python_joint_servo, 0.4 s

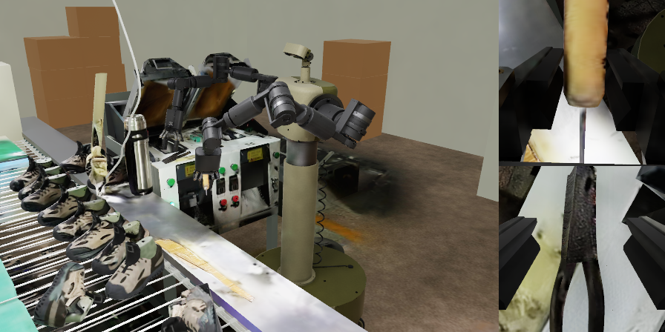R joints 5 32 -4 -74 102 73 -27, 508 -478 208, 26 23 -94, 67 -74 0, 55. L joints -32 81 59 -77 0 -48 -88, 460 62 217, -5 -51 -86, -98 19 -5, 26. Camera 863 1675 897, -32 -88 -34, -94 34 0
right.servo_j([0.094, 0.557, -0.071, -1.299, 1.776, 1.279, -0.479])
right.gripper.move(0.055)
left.servo_j([-0.551, 1.417, 1.031, -1.342, -0.001, -0.834, -1.539])
left.gripper.move(0.026)

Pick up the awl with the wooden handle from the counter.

left.servo_j([-0.512, 1.482, 0.971, -1.297, 0.042, -0.895, -1.581])
left.gripper.move(0.000)
